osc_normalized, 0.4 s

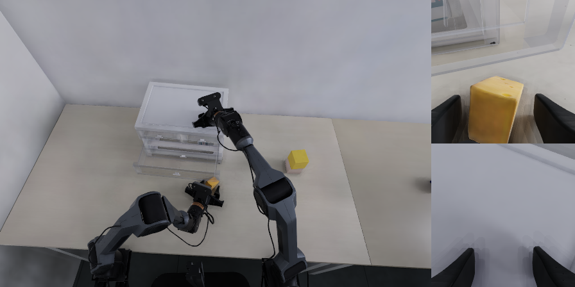R 513 -7 243, 65 36 -67, 49 -87 0, 50. L 310 -32 18, 86 -29 -43, -33 -94 -1, 63. Camera -105 -49 1016, 53 0 -84, 5 -100 3

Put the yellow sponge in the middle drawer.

[-0.004, 0.000, -0.005, 0.003, 0.008, 0.000, -0.02, 0.000, 0.000, 0.000, 0.000, 0.000, 0.000, 0.64]
